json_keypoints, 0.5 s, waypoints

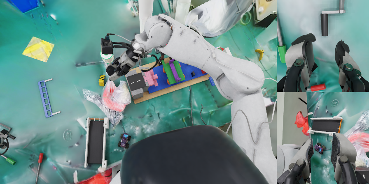R 436 73 328, -33 82 -47, 82 0 -58, 29. L 342 655 74, 15 18 -97, 76 -65 -1, 29. Camera 193 25 1044, 21 -5 -98, -25 -97 0
{"right": {"points": [476.0, -25.7, 384.3, 416.5, 72.6, 342.1, 456.2, 72.6, 314.1]}, "left": {"points": [324.1, 633.6, 190.4, 360.3, 639.2, 73.5, 323.1, 671.2, 73.9]}}

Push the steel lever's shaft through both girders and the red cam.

{"right": {"points": [475.7, -25.5, 384.5, 416.7, 72.9, 342.0, 455.5, 72.8, 314.6]}, "left": {"points": [330.0, 643.3, 129.3, 367.4, 649.7, 12.8, 329.1, 680.8, 12.7]}}
